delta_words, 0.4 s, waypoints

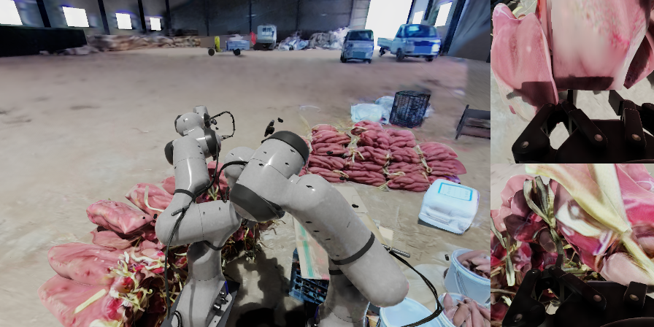R -42 727 965, -49 51 70, 87 26 42, 88. L -214 674 1313, 12 98 -17, -88 3 -47, 62. Camera 883, 0 45 89, 100 0 0

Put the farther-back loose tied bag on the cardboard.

R right 18 down 10 away 8 tipaway 1 cw 1 tipright 3 open 1 L left 5 down 22 away 3 cw 3 tipleft 2
